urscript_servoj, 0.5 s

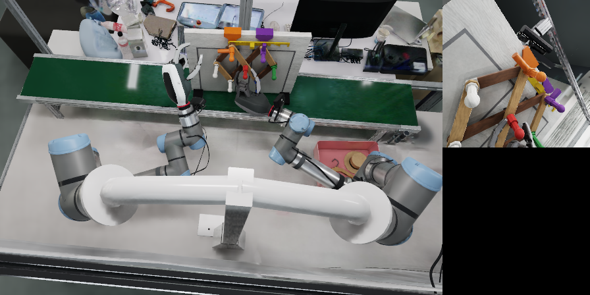R joints 43 -49 109 -201 -97 112, 667 -22 469, 92 15 35, -3 95 -32, 49, tips -34 98 204, -32 162 205, -24 122 123, -46 121 109, -64 115 91. L joints -30 -119 -116 -87 25 -195, 595 181 673, 53 -64 56, 33 76 56, 51, tips 39 98 200, 35 162 201, 26 121 119, 47 120 105, 66 113 87. Camera -203 24 1623, 40 3 -92, 8 -100 0
servoj([0.7449, -0.8512, 1.9056, -3.5084, -1.6892, 1.9494]) # right
rq_move(125) # right
set_thumb([-0.034, 0.098, 0.204]) # right
set_index([-0.032, 0.162, 0.205]) # right
set_middle([-0.024, 0.122, 0.123]) # right
set_ring([-0.046, 0.121, 0.109]) # right
set_little([-0.064, 0.115, 0.091]) # right
servoj([-0.5255, -2.0784, -2.0292, -1.5169, 0.4384, -3.4071]) # left
rq_move(121) # left
set_thumb([0.039, 0.098, 0.200]) # left
set_index([0.035, 0.162, 0.201]) # left
set_middle([0.026, 0.121, 0.119]) # left
set_ring([0.047, 0.120, 0.105]) # left
set_little([0.066, 0.113, 0.087]) # left

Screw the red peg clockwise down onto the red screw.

servoj([0.8413, -0.6844, 1.9131, -3.9940, -1.9020, 1.7460]) # right
rq_move(103) # right
rq_move(103) # left
